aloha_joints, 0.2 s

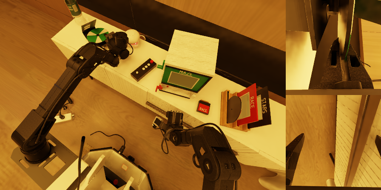R joints 33 133 -68 -21 -25 -68, 375 -108 154, 39 0 -92, 92 3 39, 101. L joints -2 139 -106 -50 72 -100, 575 473 348, 32 94 -9, 4 8 100, 4. Camera 183 -33 919, 32 21 -92, 54 -84 0
[-0.030, 2.423, -1.850, -0.869, 1.253, -1.741, 0.04, 0.577, 2.329, -1.187, -0.373, -0.439, -1.190, 1.00]

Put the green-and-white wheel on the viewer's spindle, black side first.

[-0.021, 2.425, -1.866, -0.851, 1.245, -1.755, 0.00, 0.577, 2.329, -1.187, -0.373, -0.439, -1.190, 1.00]
